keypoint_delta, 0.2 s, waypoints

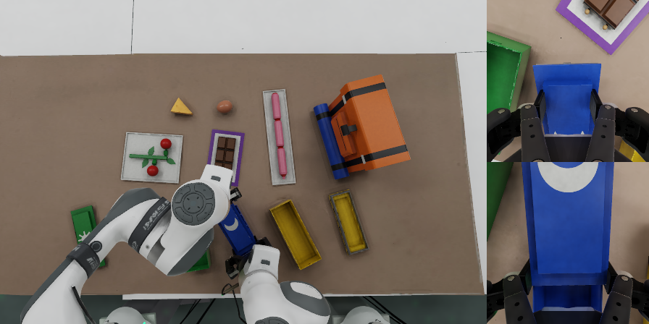R -2 832 -152, -17 94 29, 87 0 50, 73. L -73 771 -31, 3 100 -5, 87 0 49, 50. Camera 870, -1 99 12, 100 1 0

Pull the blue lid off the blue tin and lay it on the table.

R500500500530500517470500483 L498499502465501479535501518
